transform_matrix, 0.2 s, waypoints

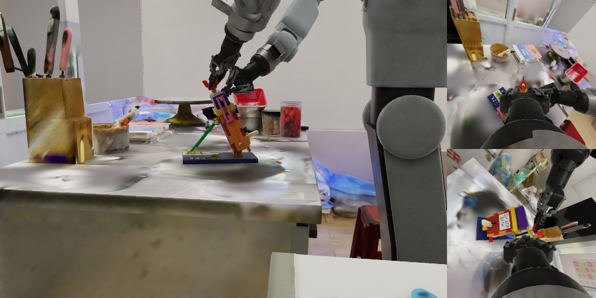R 480 -77 165, 60 61 -52, 65 1 76, 0. L 486 -55 208, 44 -53 -72, -44 -83 35, 25. Camera 256 1110 236, 17 -97 -18, -99 -17 0
right matrix: -0.467 0.649 0.601 0.480 0.795 0.011 0.606 -0.077 0.387 0.761 -0.521 0.165; gripper: 0.000
left matrix: 0.781 -0.438 0.445 0.486 -0.162 -0.830 -0.534 -0.055 0.603 0.345 -0.719 0.208; gripper: 0.025

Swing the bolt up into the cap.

right matrix: -0.466 0.649 0.601 0.480 0.796 0.011 0.605 -0.078 0.386 0.761 -0.522 0.165
left gripper: 0.039
